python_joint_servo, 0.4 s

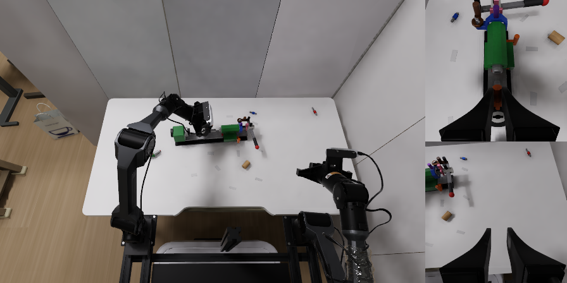R joints -4 31 -35 1 58 -1, 170 -315 255, 64 -2 -77, -5 -100 -2, 19. L joints -17 125 -90 -47 53 95, 416 43 117, 5 -63 -77, -100 -9 1, 10. Camera -126 32 1012, 46 0 -89, 0 -100 0
right.servo_j([-0.078, 0.535, -0.609, 0.012, 1.006, -0.019])
right.gripper.move(0.019)
left.servo_j([-0.295, 2.182, -1.571, -0.827, 0.927, 1.661])
left.gripper.move(0.010)

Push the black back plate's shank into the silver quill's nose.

left.servo_j([-0.296, 2.177, -1.576, -0.847, 0.932, 1.670])
left.gripper.move(0.000)
